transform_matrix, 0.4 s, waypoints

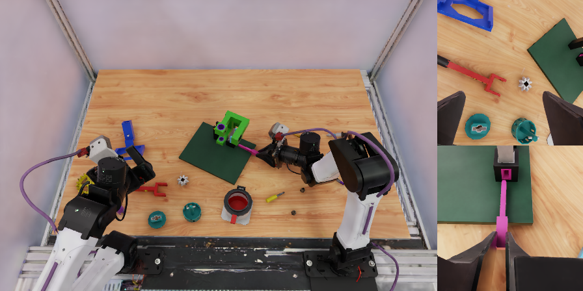R 355 -95 32, 44 85 -27, 89 -46 -1, 12. L 205 274 189, 82 8 -57, 34 -86 37, 88. Camera -172 22 954, 52 2 -86, 1 -100 -2
right matrix: 0.131 0.888 0.442 0.355 0.241 -0.461 0.854 -0.095 0.962 -0.005 -0.274 0.032; gripper: 0.012
left matrix: 0.461 0.343 0.819 0.205 0.498 -0.863 0.082 0.274 0.735 0.370 -0.568 0.189; gripper: 0.088

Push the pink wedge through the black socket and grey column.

right matrix: 0.128 0.887 0.444 0.362 0.239 -0.462 0.854 -0.089 0.963 -0.004 -0.271 0.036; gripper: 0.000
